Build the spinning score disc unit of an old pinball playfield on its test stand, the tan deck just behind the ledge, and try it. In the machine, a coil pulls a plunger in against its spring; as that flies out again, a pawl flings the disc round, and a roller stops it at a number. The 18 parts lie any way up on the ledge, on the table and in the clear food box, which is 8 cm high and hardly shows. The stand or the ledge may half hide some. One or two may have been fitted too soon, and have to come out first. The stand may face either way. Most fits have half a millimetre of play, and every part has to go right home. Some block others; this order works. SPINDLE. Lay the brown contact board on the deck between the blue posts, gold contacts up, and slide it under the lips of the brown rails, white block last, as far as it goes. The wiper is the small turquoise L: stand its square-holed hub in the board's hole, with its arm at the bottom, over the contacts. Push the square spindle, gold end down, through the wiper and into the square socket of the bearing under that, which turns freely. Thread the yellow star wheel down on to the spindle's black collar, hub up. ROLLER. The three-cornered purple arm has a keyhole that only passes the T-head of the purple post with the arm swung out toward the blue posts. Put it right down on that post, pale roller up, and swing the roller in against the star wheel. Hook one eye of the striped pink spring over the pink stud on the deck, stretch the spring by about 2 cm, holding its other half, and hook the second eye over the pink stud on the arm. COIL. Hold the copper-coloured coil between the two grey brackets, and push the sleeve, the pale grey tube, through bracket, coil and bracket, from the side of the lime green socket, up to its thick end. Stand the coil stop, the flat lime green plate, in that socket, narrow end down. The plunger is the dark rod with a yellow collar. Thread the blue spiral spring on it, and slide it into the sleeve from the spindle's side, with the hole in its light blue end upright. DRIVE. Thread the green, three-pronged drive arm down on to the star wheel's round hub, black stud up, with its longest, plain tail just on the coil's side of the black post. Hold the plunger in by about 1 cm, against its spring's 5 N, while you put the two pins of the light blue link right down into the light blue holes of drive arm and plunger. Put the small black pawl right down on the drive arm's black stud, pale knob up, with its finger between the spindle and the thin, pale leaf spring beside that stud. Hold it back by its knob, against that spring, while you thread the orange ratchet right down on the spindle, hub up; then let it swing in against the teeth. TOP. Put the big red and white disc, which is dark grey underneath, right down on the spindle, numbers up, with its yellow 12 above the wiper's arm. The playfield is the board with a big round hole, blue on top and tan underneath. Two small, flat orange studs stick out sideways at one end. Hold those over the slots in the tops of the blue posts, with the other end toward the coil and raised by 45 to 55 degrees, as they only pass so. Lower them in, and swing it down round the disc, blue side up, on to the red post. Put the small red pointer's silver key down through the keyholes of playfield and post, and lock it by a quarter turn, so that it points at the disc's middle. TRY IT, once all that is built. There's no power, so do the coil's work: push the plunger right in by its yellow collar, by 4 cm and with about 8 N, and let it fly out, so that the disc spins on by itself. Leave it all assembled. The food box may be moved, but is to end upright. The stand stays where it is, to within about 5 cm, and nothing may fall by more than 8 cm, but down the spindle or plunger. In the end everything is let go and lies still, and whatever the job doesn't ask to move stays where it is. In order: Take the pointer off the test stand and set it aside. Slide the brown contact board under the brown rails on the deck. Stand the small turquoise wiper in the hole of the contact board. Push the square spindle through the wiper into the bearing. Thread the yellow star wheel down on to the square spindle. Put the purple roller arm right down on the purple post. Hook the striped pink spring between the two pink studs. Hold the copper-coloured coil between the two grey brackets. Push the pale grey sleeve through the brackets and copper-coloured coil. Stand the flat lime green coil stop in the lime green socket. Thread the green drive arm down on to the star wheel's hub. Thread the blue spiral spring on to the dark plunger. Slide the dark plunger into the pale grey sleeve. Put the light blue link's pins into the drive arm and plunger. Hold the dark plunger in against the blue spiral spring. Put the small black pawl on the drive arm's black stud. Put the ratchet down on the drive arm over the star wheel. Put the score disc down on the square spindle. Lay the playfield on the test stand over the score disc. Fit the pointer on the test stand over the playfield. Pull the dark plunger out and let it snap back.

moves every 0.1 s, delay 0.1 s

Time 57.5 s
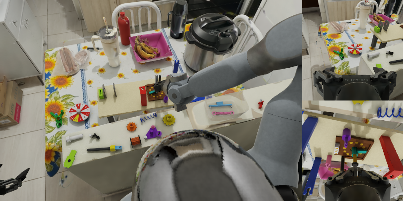C558 R508696397472572564408499461010e583572332 L383684300512561578599498486102e421646165

R500504502e504508506
R500506501
R500506500
R500508500
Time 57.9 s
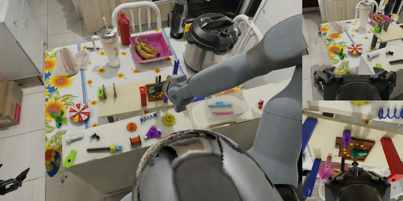C558 R508698398472572564408500461010e584574333 L383684300512561578599498486102e421646165

R500509500
R500510500
R500510500
R501510500e501510507
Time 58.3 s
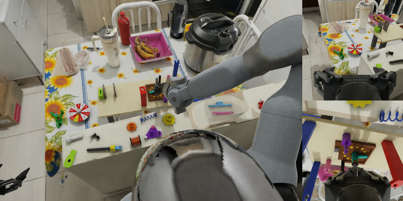C558 R508701398472572564408499461010e583576335 L383684300512561578599498486102e421646165

R502510499499500499491e503510506
R501505500
R499500500500500500491
R500500500
